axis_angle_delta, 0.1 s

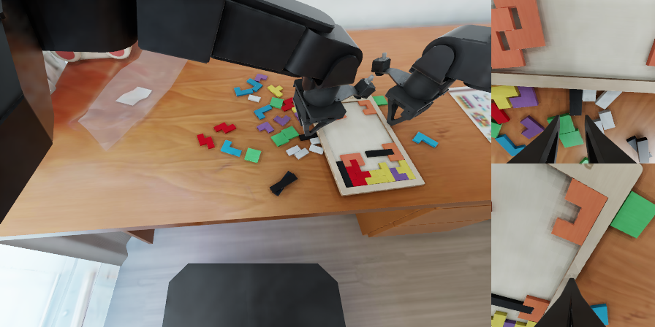R 554 -310 24, 0 -1 -100, 55 -84 1, 0. L 527 -109 34, 0 0 -100, -98 -20 0, 26. Base. Camera 219 25 409, 50 0 -87, 0 -100 0

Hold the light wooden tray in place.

right position: -0.1 0.3 -0.3; rotation: 0.95 -0.09 -0.31 1.0
left position: 0.0 0.0 -0.2; rotation: -0.46 -0.80 -0.38 0.2; gripper: 2.9
base: 0.0 0.0 0.0
